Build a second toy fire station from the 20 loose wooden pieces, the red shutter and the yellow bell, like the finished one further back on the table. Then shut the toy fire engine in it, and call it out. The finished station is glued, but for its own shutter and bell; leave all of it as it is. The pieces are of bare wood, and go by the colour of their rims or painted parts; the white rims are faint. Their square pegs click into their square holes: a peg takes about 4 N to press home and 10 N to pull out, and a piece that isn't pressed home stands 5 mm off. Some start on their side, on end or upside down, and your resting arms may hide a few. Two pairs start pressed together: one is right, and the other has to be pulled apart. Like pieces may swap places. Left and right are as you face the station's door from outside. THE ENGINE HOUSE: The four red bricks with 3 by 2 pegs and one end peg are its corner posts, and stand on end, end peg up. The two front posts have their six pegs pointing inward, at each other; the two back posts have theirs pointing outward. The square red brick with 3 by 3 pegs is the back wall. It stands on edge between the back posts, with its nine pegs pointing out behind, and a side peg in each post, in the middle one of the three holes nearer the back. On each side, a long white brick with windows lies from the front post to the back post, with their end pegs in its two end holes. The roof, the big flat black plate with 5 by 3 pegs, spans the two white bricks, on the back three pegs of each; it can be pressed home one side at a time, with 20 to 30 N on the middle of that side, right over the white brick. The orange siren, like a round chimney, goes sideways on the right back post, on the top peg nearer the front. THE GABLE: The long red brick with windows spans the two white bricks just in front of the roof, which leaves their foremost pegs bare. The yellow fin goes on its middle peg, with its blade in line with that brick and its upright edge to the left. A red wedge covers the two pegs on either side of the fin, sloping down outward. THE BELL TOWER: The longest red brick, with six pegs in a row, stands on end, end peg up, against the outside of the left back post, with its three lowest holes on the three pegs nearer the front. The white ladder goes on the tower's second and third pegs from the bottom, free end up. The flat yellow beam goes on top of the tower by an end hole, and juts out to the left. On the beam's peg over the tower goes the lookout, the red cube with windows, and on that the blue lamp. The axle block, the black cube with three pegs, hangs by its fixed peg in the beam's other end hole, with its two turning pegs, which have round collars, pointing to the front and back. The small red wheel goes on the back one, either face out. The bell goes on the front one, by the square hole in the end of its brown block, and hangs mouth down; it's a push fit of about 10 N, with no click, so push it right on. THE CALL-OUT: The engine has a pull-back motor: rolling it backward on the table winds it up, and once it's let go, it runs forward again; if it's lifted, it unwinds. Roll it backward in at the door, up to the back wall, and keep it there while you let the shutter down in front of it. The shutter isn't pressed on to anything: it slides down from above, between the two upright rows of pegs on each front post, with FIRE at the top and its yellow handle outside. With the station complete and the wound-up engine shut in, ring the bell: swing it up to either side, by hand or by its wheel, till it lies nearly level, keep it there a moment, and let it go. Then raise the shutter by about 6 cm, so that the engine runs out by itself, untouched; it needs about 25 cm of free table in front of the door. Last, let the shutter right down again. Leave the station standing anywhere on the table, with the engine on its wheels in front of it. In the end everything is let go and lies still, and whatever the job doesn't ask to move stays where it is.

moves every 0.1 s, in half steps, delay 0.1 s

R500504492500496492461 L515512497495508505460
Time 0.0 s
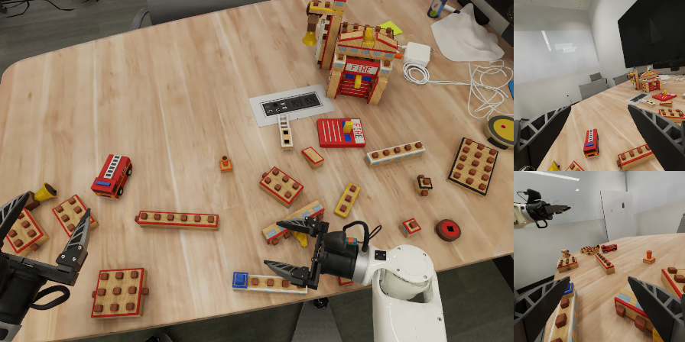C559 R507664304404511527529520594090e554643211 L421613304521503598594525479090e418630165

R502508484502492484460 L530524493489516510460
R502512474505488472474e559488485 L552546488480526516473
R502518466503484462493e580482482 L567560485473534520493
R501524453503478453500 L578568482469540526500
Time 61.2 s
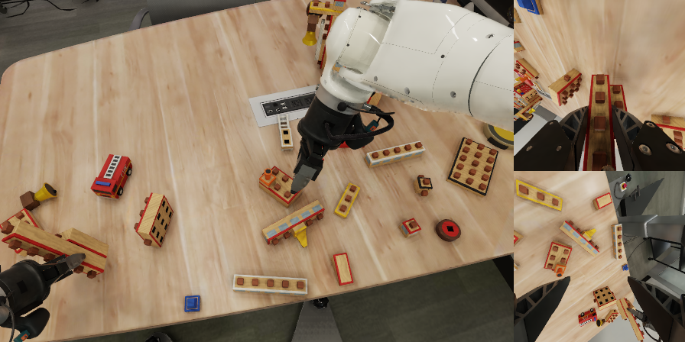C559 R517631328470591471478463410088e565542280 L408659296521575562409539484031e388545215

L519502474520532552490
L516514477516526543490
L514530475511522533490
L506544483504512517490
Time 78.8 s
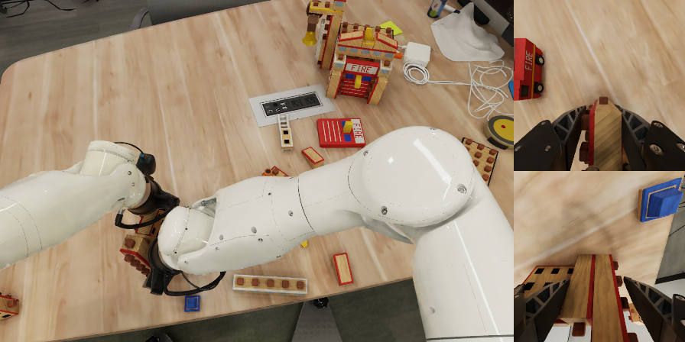C559 R444672298451587510480500402075e542574290 L440673330505597526598500481043e409572252

R501500504
R501500504
R499498504
R499498504
R501500504
R499500504
R499500504500500500514 L500500500500500500519
R499500504500500500508 L500500500500500500519
R500500502500500500506 L502500500500500500517
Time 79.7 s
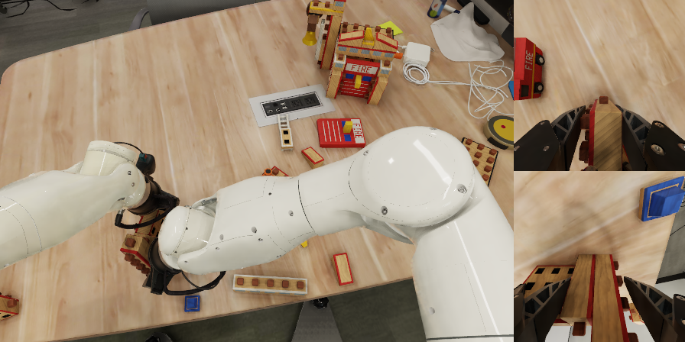C559 R444672299451587511479501402080e542574290 L440673330505597525598500481051e409572253

R501502488 L503496503
R500502490 L503496503
R502502492 L503498503
R501502494
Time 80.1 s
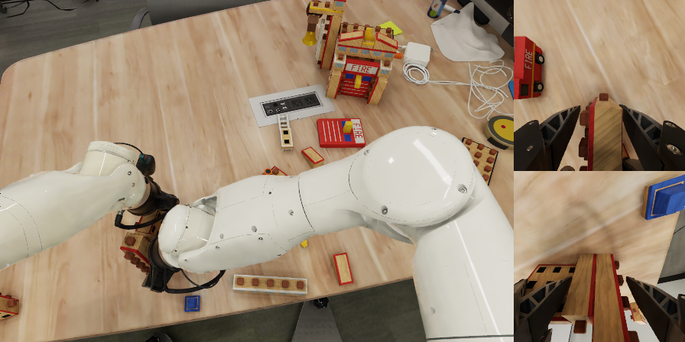C559 R443672299451586511479501402083e542573290 L440673330505597525598500481061e408572252

R508490494 L500488498
R514478495 L499476496
R525458498 L496458493
R533444498 L495446488
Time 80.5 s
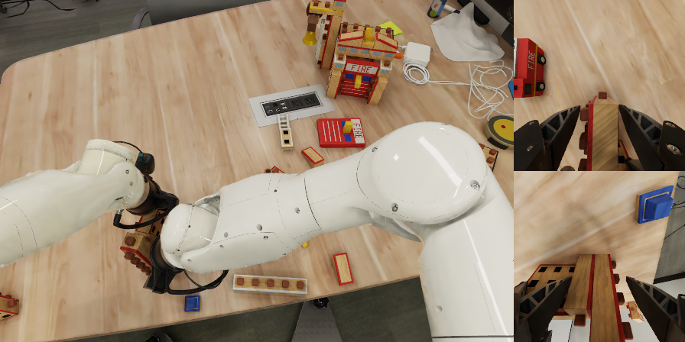C559 R446669298451587510479500402083e545571290 L440670329505597525598500481061e407570251

R555444521498506493500 L484430490
R572450542495512488500 L473420492
R587452566493518486500 L450430496
R599458575490520481500 L433446498
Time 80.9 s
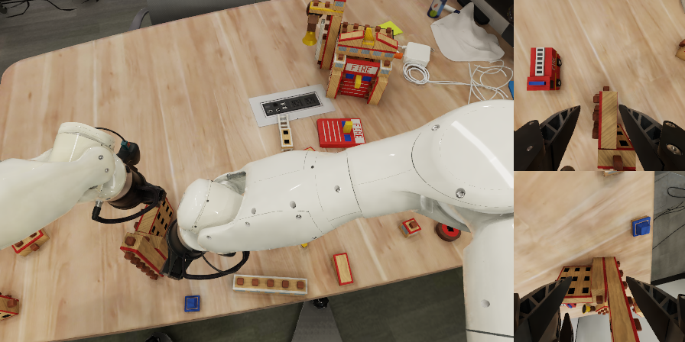C559 R458659303457590510474498404083e555563289 L436657327505597525598500481061e403563247

R607474585491522479508e550478487 L429472497
R609486588493524480508e540486489 L434490499e486480480
R609496586492524482505 L451500497e496480491
R609496586490522481500 L463496501
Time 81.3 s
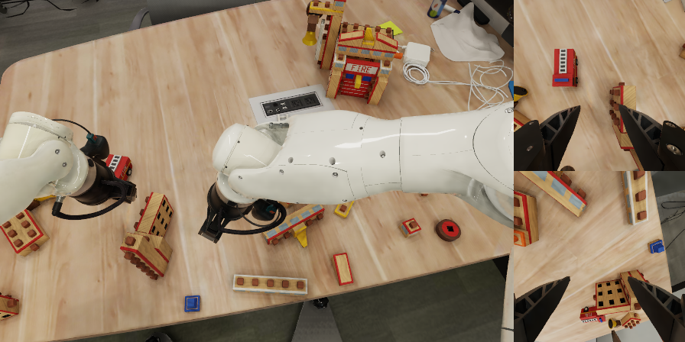C559 R480654319473596508459496409090e563558286 L424652326506597525598499481061e398560242

R610520584491524479500 L481498502
R604540582493524480500e474498506 L489498502
R593560565491520479500e458508513 L496498501e509478504
R586562562493518480500 L496500499e513474505
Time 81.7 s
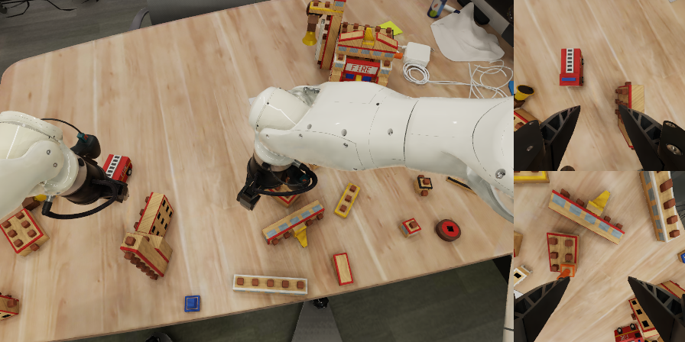C559 R501659335487599504444496417090e562558286 L421652326505597525598500481061e398558241

R567558547494516484500 L494498501
R555550536493514486500 L496500499
R536534523496508491500e457512506
R525524516498504493500e462502503 Le513478505
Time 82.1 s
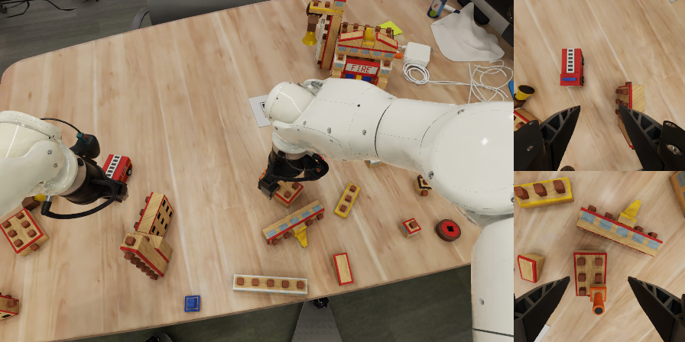C559 R514669344497600500435498424090e555563289 L420652326505597525598500481061e400556242

R518508510499502494500 Le513478505
R509502506 L496496501
R500504498
R501504496
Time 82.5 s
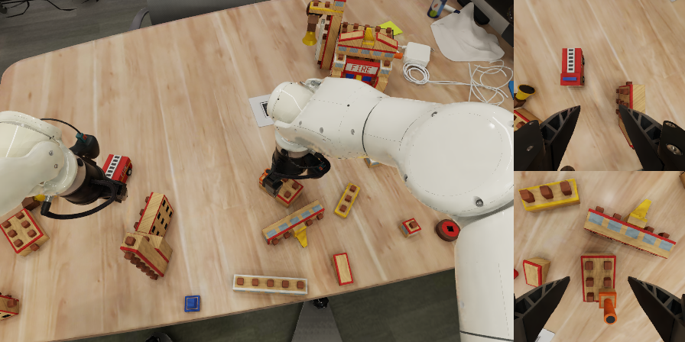C559 R516671346500600500434500425090e551564289 L420652326505597525598500481061e401554243

hold
hold
hold
hold
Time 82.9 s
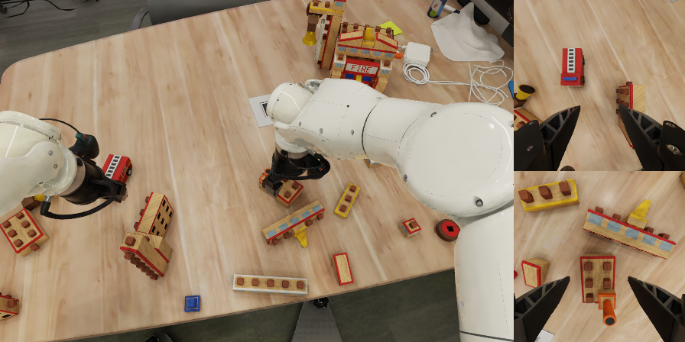C559 R516671346500600500434500425090e551564289 L420652326505597525598500481061e401553243

hold
R500520500
R502540499
R500550498
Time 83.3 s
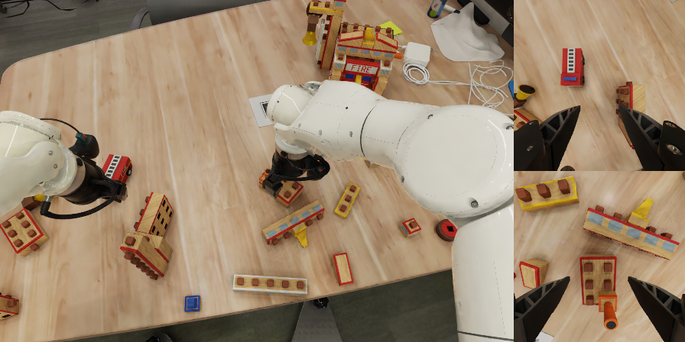C559 R516674346500600500434500425090e551565289 L420652326505597525598500481061e401553243

R502548500
R500536500e475516500
R502528500e477508501
R503514503
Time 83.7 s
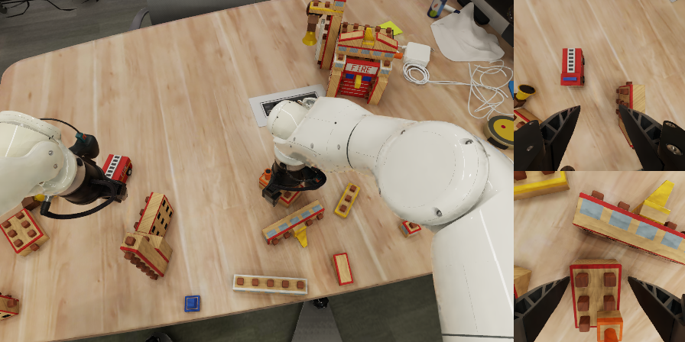C559 R516682346500600499434499425090e548571290 L420652326505597525598500481061e401553243

R503508503
R498504501500498500460
R500502502500498500460
R500500502502500500460
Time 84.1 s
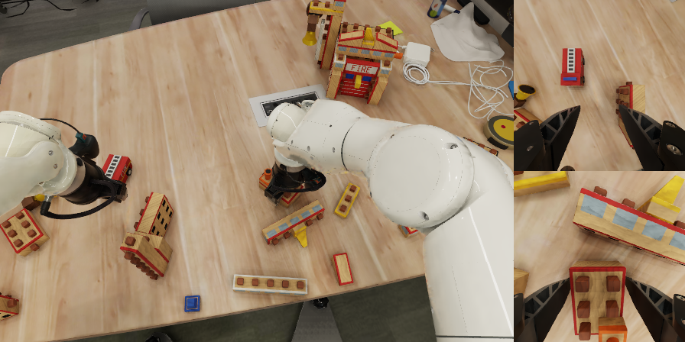C559 R517684346500600499435500424070e546572290 L420652326505597525598500481061e401553243

R500500502502500500460
R500500502500500502460
R500500502500500502460
R500486500
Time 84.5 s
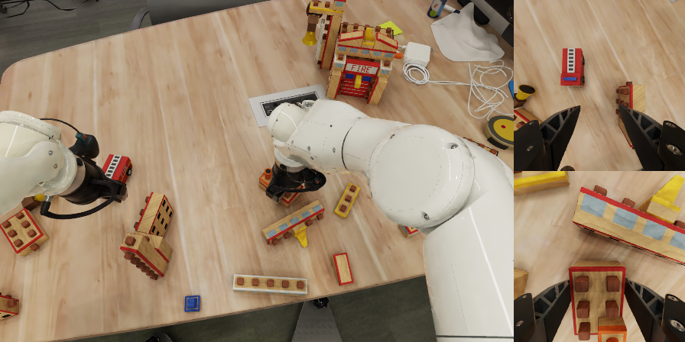C559 R517684346500600499434499424064e546571290 L420652326505597525598500481061e401553243

R500472500
R499444504e499448498
R499426504e498434493
R501448506
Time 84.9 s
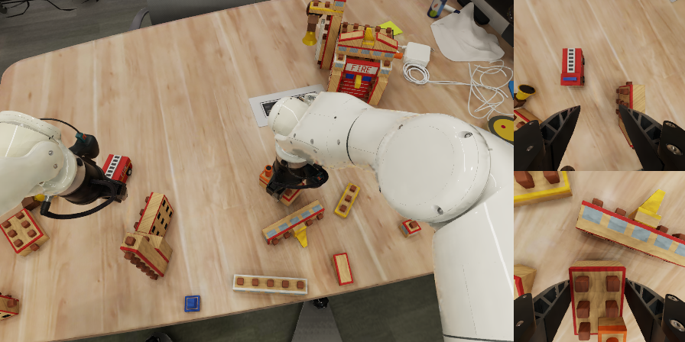C559 R517677345499600499434499425064e547566290 L420652326505597525598500481061e401553243

R500480502
R501500496
hold
hold
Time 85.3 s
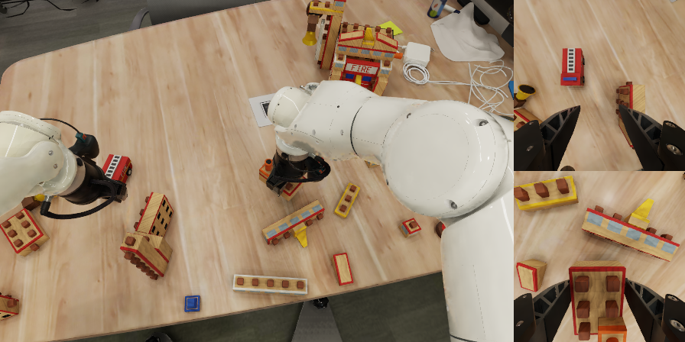C559 R517673346500600500435499424064e547561289 L420652326505597525598500481061e401553243

hold
R486490499502492507490 L508494502505508495529
R472482495503486513490 L518488504510518492529
R451470490505476524490 L528478505513528487516
R433462486507470530490 L540470505517538481500
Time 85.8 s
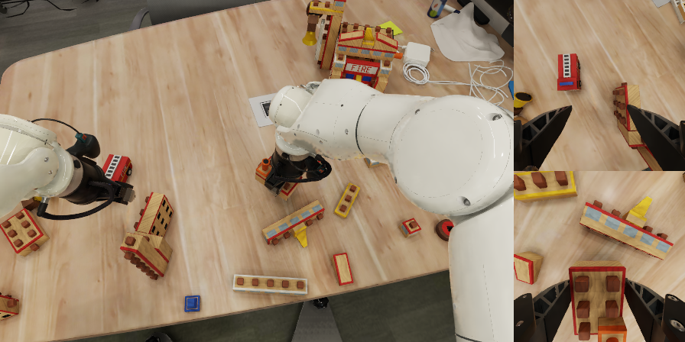C559 R513671345492600501441496419064e548559289 L423650327511595529596497472088e399553241

R422454481510464537490 L546464507522544478500
R414448480509460541490 L550462506524548477500
R415448478509460541490 L550460506524550477500
R414448482511458542490 L548460507524548477500
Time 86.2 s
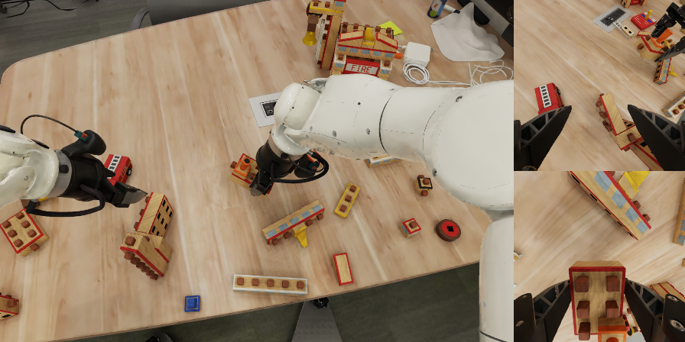C559 R496662342465594502467489406064e554555287 L434643328538585536579490439089e396554237

R414448480509458541490 L543462508526548477500
R414450480509460539490 L545466509524550477500
R420456481510464537490 L541468510522544478500
R428458483508466535490 L539472509521540480500e509540525
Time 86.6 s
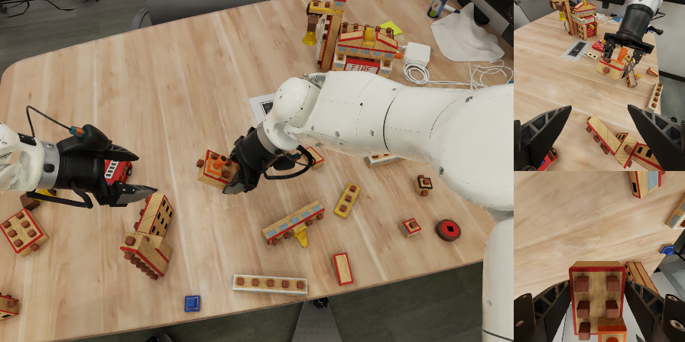C559 R479651338439579493500492400064e555557288 L445634330564570531549492413089e396557238

R440468486506472528490 L531478507518534486500e509538523
R449474490505478524490 L525480508513526487500
R465482492505484515490 L517486506509518490500
R477488494504490511490 L511494507505510495500
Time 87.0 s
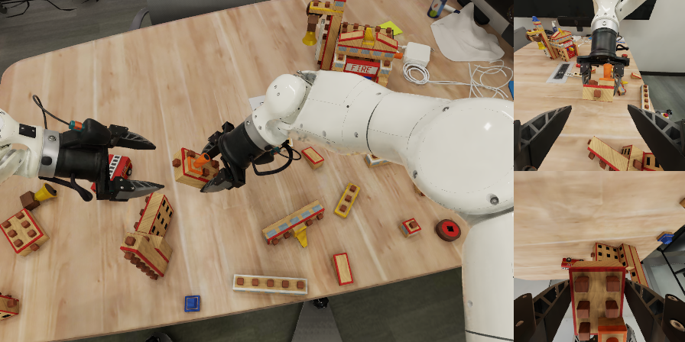C559 R467644335427567484520498402064e552562289 L451629330578559521527499404089e398563242

R488492497501494506490 L505498503
R495498497
R496498499
R494498499
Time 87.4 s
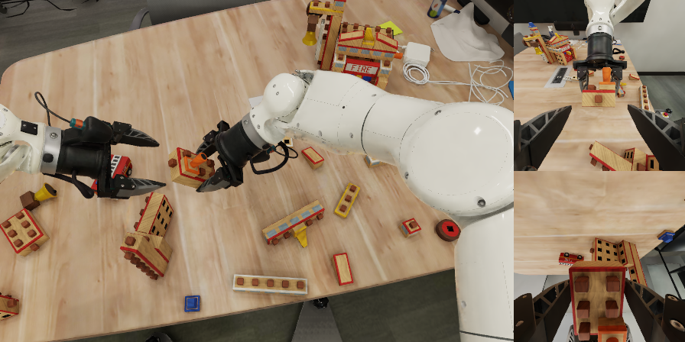C559 R466643335426565482523499403064e551564289 L452628331579558520524500403089e399564244

R494498499
R497498497
hold
hold
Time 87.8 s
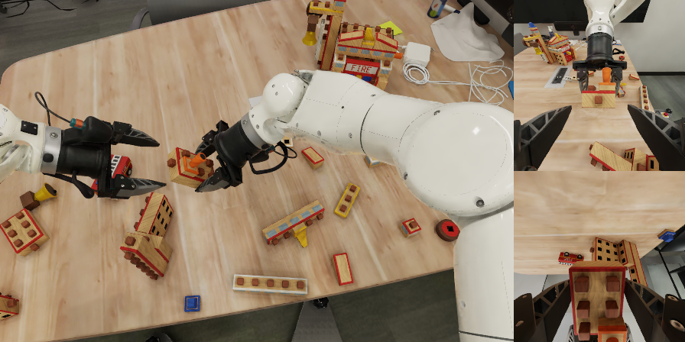C559 R465643335426564482524500403064e551564289 L452628331579558520524500403089e399564244

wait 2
L518514504
L535528510
L545532509
L543528510502502500500
L533520510
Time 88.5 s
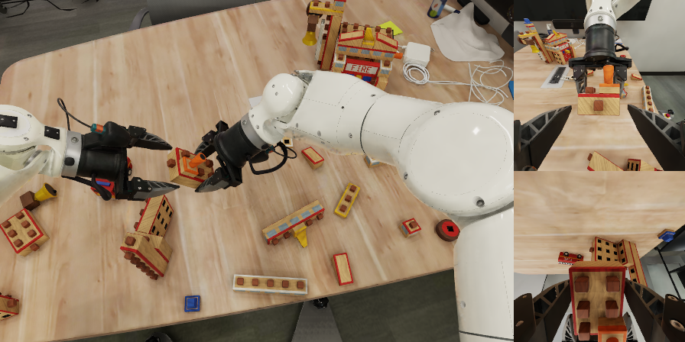C559 R465643334426564482524500403064e551564289 L458633333579558520524501403089e401566246

L525518506
L513510505
L510506502
L505500503500500500460
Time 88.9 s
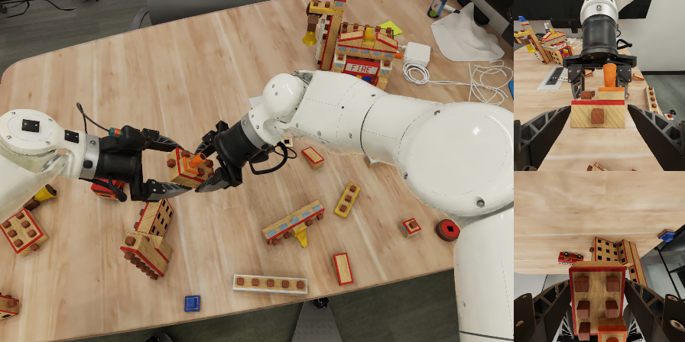C559 R465643334426564482524500403064e551564289 L462637334579558520524501403089e404568248

L504500501500500500460
L502500500500500500460
L502500500500500500460
L502500500500500500460
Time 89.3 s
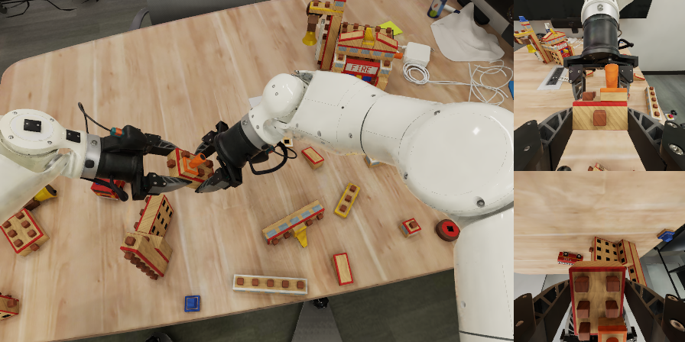C559 R465643334426564481524499403064e551564289 L463637334579558520524501403063e404568249

L502500500500500500460
hold
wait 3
R500500502500500500514
R500500502500500500512
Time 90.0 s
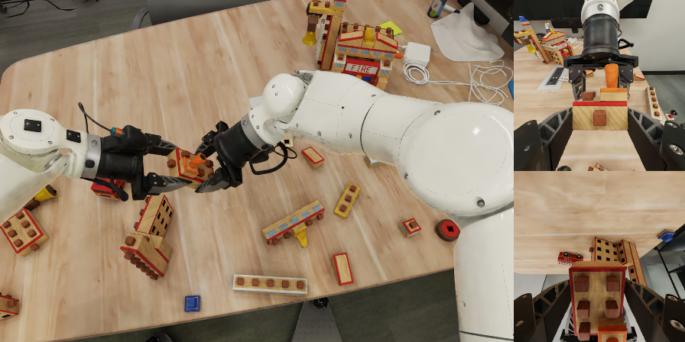C559 R465643334426564481524499403064e551564289 L463637334579558520524501403063e404568249

R498500500500500500510
R499502496
R501502496
hold
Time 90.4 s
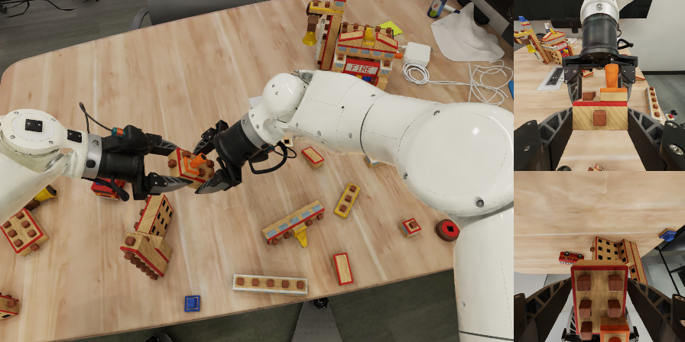C559 R465643335425564482523500403074e551564289 L463637334579558520524501403063e404568249

R516488502
R530474505
R532474512
R523482508
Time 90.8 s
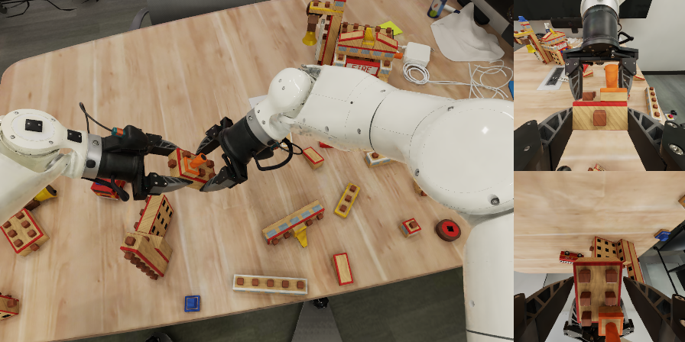C559 R468640335425564481524499403074e553562289 L463637334579558520524501403063e404568249

R522484503 L495506503495492505490
R526480504 L490514506490482508490
R533478489501504496500 L486522509487470513490
R539476474501506494500 L481532512481462518490
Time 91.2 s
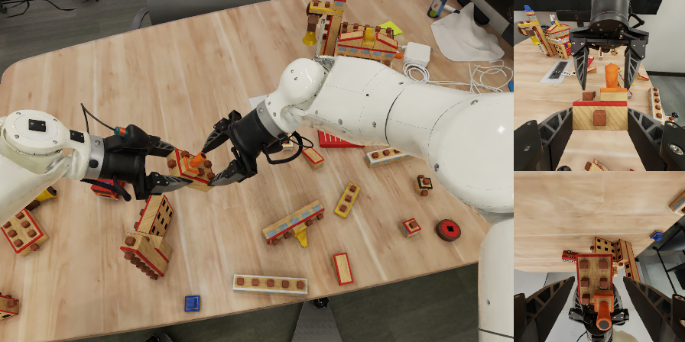C559 R473636335426564482523499403074e558559287 L461639335574563525534497406063e403566248

R534482442501508494500 L481536512476454523490
R530492419500512492500 L480540514476448525490
R512498390499514487500 L483540512476450525490e510504509
R495496382499516485500 L483542512474450525490e520516519
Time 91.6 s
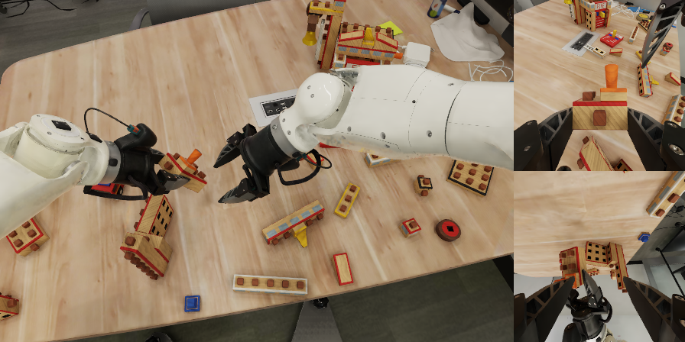C559 R479635323429569489515499401074e569548282 L455648339550579535567491426063e404563248

R463494378499514487514e530466470 L486542517474448523490
R442496390501514488514e503480488 L483542519476448525490
R427496390500514490508 L482540516478454524490
R427500392499514487500 L484538515478458522490
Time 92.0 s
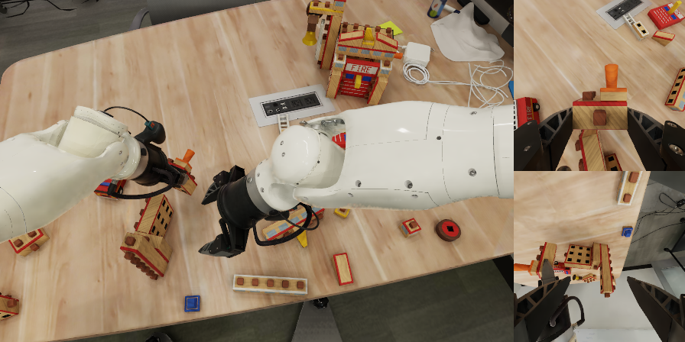C559 R472635301435576498501498400087e572541277 L451657341521592532591494459063e411567253

R431540436499514485500 L486546505484468515490
R432578484501514486500 L493554496491480510490
R445596514499516485500 L492546490495490505490
R454590522499514487500e424568535 L496532491
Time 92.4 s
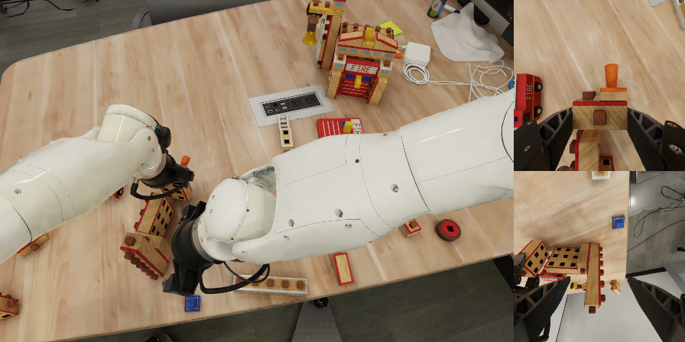C559 R458645292444582506489500401088e556542282 L448666341506597525598500478063e419572259

R465574525498512489500e446562526 L497514497e507490504
R469560517498510493500 L496506499e509484504
R478540513501506496500 L495498503
R488528507500504498500
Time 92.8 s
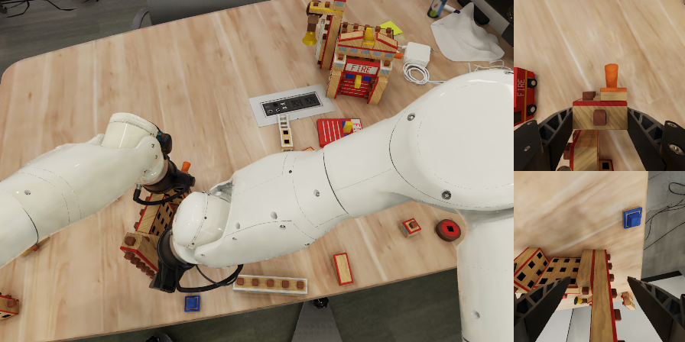C559 R451659297450586510481500402088e544553287 L448669340506597525598499479063e420572259

R495514505
R498504501
hold
hold
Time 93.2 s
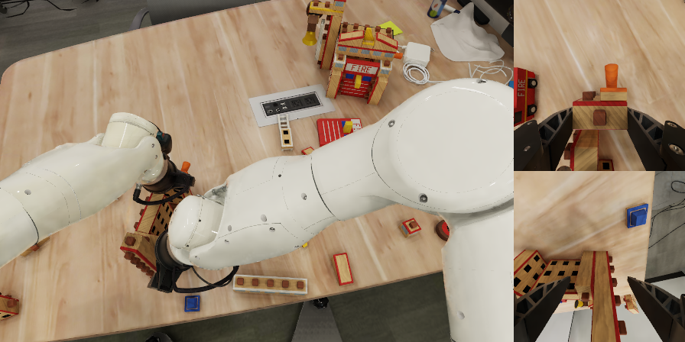C559 R450661297451586511480500402088e542555288 L448669341506597525598500479063e420572259

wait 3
R489518504
R481536504
R481544502
R483542504499500498500
R485532503
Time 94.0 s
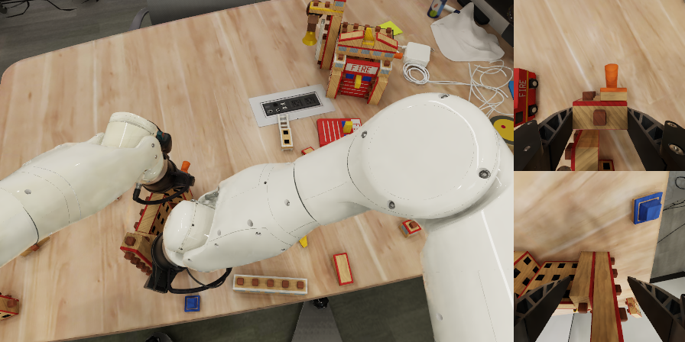C559 R446667298451586511480500402088e538560288 L448669341505597525598500479063e420572259

R489526502
R496518501
R498512500
R500504500500500498460
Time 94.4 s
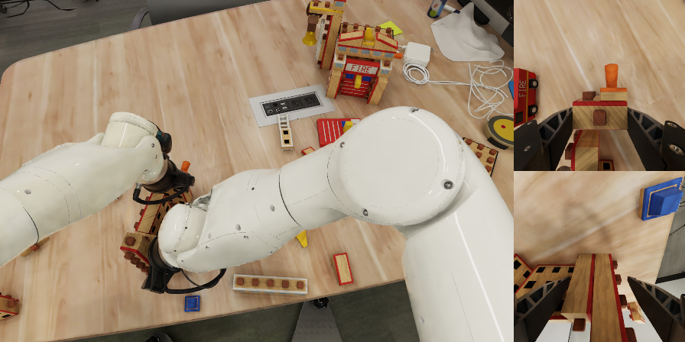C559 R444671299451587510479500402088e534563288 L448669341505597525598500479063e420572259

R502502500500500498460
R502502499500500500460
R502502499500500500460
R502502499500500500460
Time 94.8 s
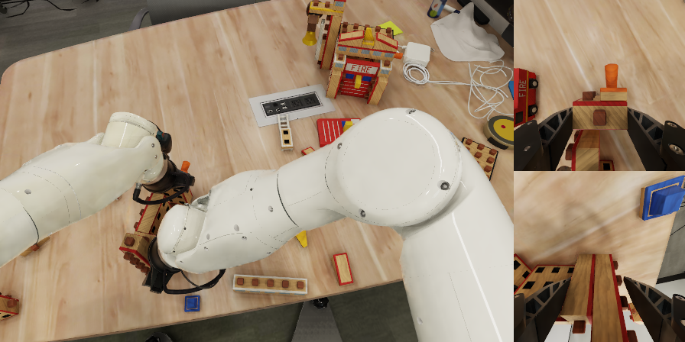C559 R443672299452587511479501402075e534564288 L448669341505597525598500479063e420572259

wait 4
L499500494502502500490
L499500487
L499502487500502500490
L500502492
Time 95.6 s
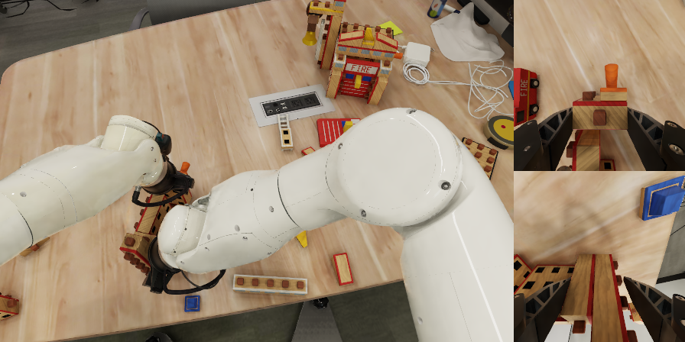C559 R444672299451587511479501402075e534564288 L447669340505596526598501478063e419571259

L499502494
L498502493e502486500
L498502493e506484501
L499500494
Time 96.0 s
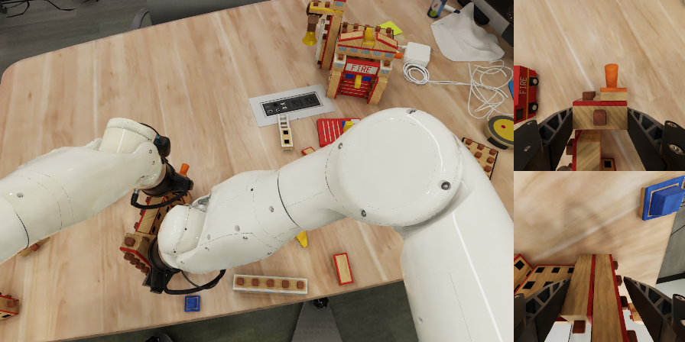C559 R444672299451587511479501402075e534564288 L447669339505596526598501478063e419570258

L502502492
L502502492
L499502494
L499502494
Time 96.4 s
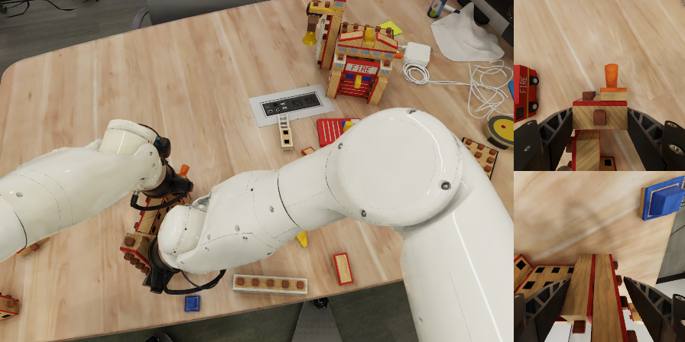C559 R444672299451587511479501402075e534564288 L447669338505596526597501478063e419569258

L499502496
L499502496
L499502496
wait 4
R500500502 L501500496
R499500504 L499502496
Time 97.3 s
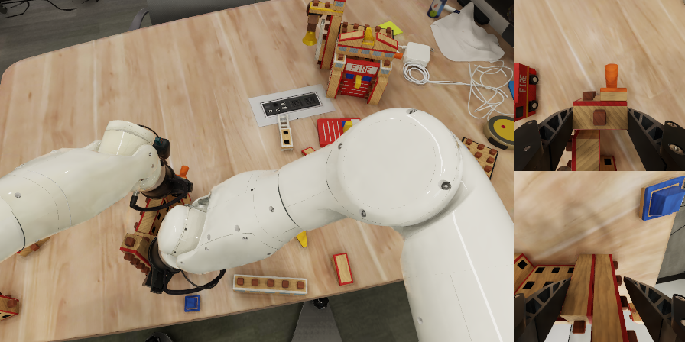C559 R444672299451587511479501402075e534564288 L447669338505596526598500478063e418569258

R501500506 L499502496
R501500506 L499500494
R501500506 L500502492
R500500508 L500502492
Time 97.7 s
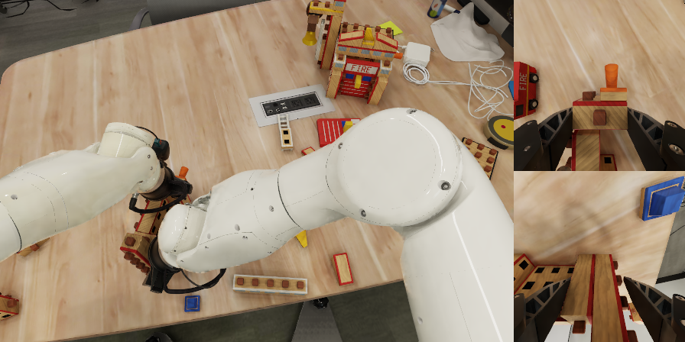C559 R444672299451587510480500402075e534564288 L447670337505596526598501478063e418568258

R500500510502502500490 L500502490e506488501
R500500510 L498502489498502501490e508486502
R502502511 L498504489
R501502513504502499490 L500504490
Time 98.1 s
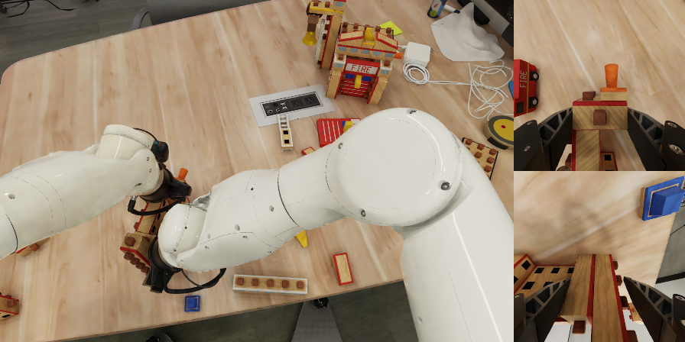C559 R444672299451587510480500402075e534564288 L447669336505596526597501478063e418566258

R501502515 L499504487
R501502515 L499506487496500499490
R500500500500500500490 L500500500500500500490
R500500500 L500500500
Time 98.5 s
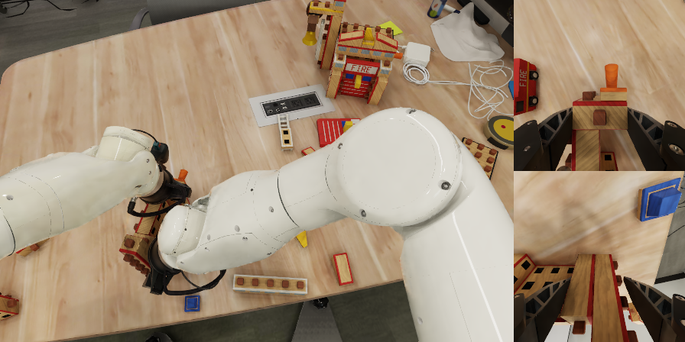C559 R444672298451587510480500402075e534564288 L447669335506596526597500477063e417566257

R497498495
R497498495
R497498497
R497498497
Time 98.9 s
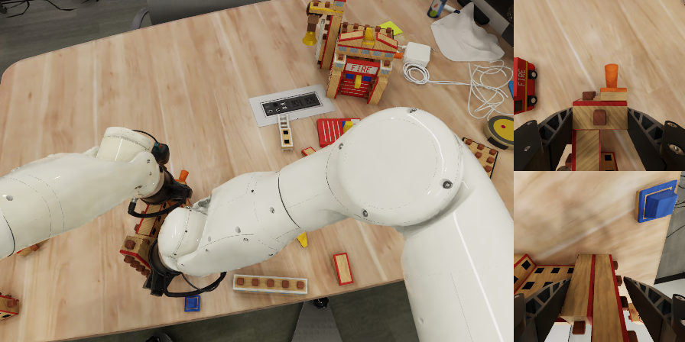C559 R444672297452587510479500402075e534563288 L447669334506596526597500477063e417566257

R497498497
R497498497500498500514 L498500501500500500519
R497498497500498500508 L498500501500500500519
R497498497500500500506 L500500502500500500516
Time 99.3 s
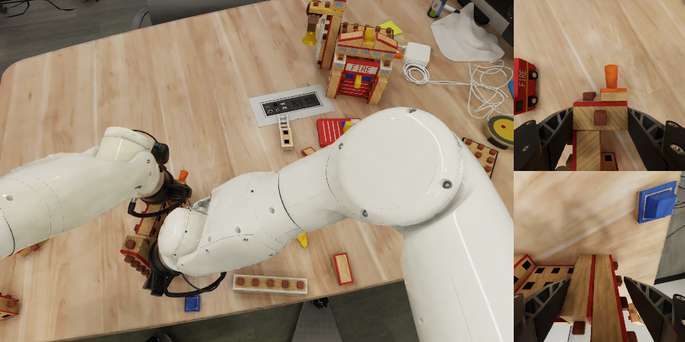C559 R444672297452587510480500402080e534563288 L447669335505596526597501477072e417566257

R495494505 L505502497
R495494503 L503502497
R495496503 L503502497
R497498503 L503502497
L501490494
